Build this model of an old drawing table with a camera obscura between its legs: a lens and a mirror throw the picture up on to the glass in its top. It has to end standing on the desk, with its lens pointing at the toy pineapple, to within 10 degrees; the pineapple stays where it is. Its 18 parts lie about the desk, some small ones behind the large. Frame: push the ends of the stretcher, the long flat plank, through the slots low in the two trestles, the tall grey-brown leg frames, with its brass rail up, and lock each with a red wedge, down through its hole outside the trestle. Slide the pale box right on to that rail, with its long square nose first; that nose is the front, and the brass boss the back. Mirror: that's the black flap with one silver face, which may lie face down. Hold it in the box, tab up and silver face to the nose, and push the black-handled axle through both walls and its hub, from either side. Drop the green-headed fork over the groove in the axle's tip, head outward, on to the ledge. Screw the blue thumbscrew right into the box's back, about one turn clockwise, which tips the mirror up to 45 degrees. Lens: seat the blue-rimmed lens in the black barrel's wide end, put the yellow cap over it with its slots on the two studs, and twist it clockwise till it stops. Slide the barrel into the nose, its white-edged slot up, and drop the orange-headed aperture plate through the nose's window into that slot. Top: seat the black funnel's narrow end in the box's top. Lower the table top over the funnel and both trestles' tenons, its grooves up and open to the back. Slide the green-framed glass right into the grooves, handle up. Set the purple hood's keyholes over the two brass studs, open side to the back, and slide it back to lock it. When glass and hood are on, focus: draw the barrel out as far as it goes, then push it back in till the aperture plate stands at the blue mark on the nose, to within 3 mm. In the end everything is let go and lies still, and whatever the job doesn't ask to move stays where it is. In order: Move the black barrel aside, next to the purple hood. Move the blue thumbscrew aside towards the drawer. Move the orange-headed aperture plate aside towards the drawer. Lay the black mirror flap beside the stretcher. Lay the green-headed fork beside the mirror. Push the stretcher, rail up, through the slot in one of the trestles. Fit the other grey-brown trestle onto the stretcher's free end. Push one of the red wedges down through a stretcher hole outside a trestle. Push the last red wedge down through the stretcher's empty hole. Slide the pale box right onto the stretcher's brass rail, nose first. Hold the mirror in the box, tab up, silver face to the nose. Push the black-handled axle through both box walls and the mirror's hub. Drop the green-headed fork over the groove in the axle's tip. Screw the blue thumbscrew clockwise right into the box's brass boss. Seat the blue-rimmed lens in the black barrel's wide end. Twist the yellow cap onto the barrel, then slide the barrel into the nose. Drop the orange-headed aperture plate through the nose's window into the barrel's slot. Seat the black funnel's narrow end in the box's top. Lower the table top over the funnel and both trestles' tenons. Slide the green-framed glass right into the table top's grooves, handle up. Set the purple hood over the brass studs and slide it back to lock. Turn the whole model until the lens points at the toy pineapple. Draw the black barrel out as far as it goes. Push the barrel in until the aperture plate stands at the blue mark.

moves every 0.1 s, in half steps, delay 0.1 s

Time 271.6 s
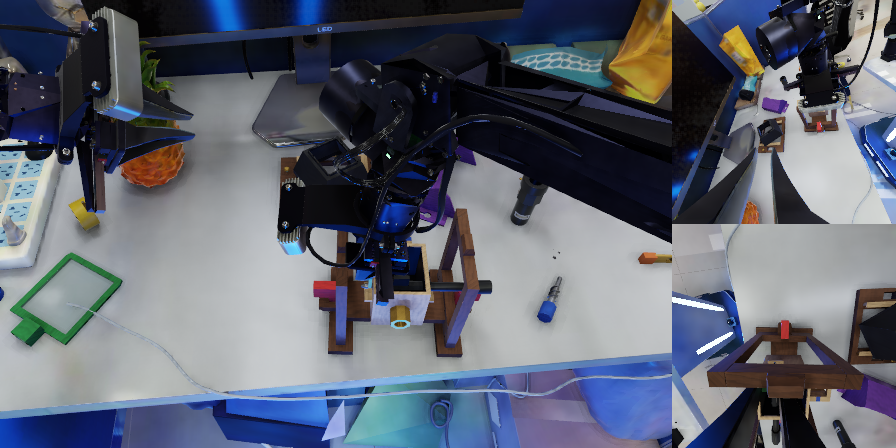C553 R510625327481598499503501600018 L470586342584544532512542410016

hold
hold
hold
hold
hold
hold
